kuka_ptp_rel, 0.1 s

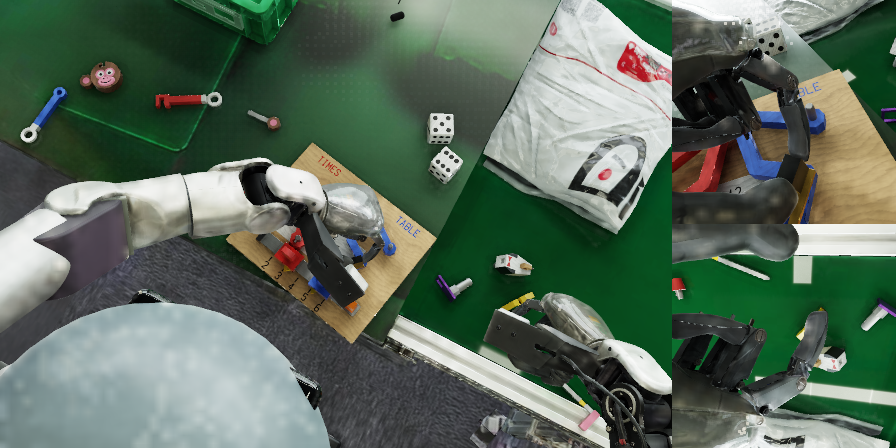R joints -37 -47 42 -91 5 43 6, 363 -261 151, -37 37 -85, 90 38 -23, 36, tips 93 96 104, 39 147 135, 15 103 70, -4 109 76, -20 104 68. L joints -50 3 -69 -53 -30 -22 -8, 375 -7 75, -29 -23 -93, -71 71 5, 14, tips 91 -111 95, 40 -134 130, 15 -102 70, -3 -112 70, -17 -107 70. Camera 141 -94 1157, 24 13 -96, 47 -88 0

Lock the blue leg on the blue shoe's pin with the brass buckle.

R: PTP_REL {A1 0.08, A2 -0.67, A3 0.41, A4 -0.78, A5 1.74, A6 -0.77, A7 -0.33}
R: GRIP(40.9)
L: PTP_REL {A1 -0.10, A2 0.04, A3 -0.29, A4 0.00, A5 0.33, A6 0.07, A7 0.03}
L: GRIP(0.0)
